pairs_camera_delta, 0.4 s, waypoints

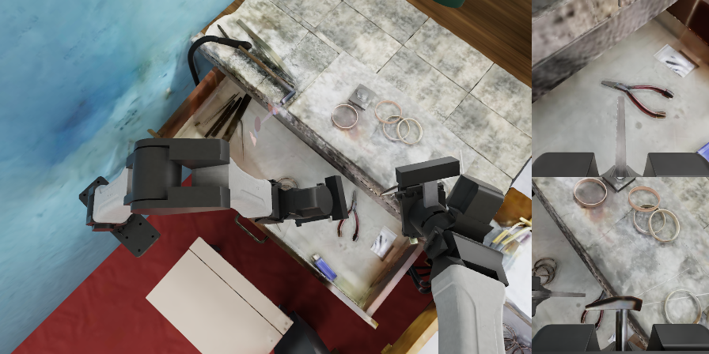R 283 72 688, -1 -34 94, 98 -21 -6, 11. L 117 80 868, 63 5 77, 15 97 -19, 9. Camera 755, -1 -24 -97

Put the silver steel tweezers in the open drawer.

R: position x=-28 y=-62 z=+18 rotation rx=-1.5 ry=-5.2 rz=-11.4 grip=-11 | L: position x=+20 y=+12 z=+38 rotation rx=-0.2 ry=+3.8 rz=-7.7 grip=-9
